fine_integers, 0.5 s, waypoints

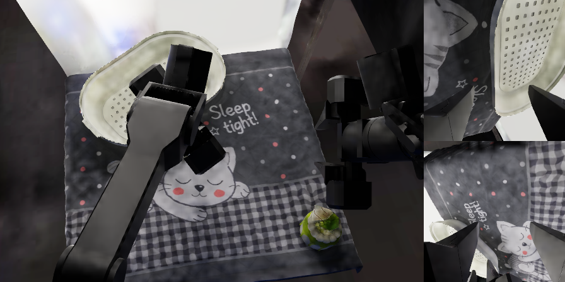R 403 -165 154, 42 22 -88, -90 19 -38, 52. L 522 50 108, 55 -3 -84, 74 47 47, 55. Camera 168 53 691, 45 -8 -89, -17 -99 0
40349,-16522,15396,-17338,20125,-1526,5248,52166,4964,10755,13465,22270,3627,5536

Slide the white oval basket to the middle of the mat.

40552,-16454,15468,-17116,20291,-1456,5227,52889,4878,9763,13193,22399,3493,5523
